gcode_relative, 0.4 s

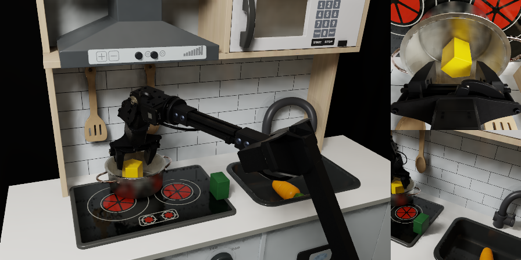R 444 181 122, 39 4 -92, -6 100 1, 53. Camera -190 334 467, 84 -38 -39, -40 -92 3

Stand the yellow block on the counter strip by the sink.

G91 G1 X1.2 Y0.1 Z-7.4 A-0.4 B0.3 C0.4 S52.5
